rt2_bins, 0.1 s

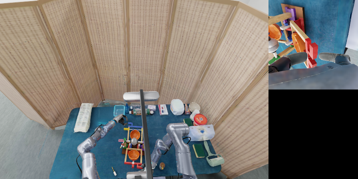R 172 -39 131, 60 20 -78, -80 9 -59, 22, tips -11 100 116, -23 127 134, -28 81 85, -45 83 78, -63 85 72. L 568 64 120, -16 -86 -49, 99 -11 -13, 24, tips -5 93 118, 14 119 146, 16 84 79, 34 90 74, 51 88 66. Camera -97 30 1247, 69 -3 -72, -4 -100 0

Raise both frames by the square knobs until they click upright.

0 130 129 125 128 129 128 189 128 128 128 128 128 128 128 128 128 128 128 128 128 128 128 127 125 126 129 128 128 183 128 128 128 128 128 128 128 128 128 128 128 128 128 128 128
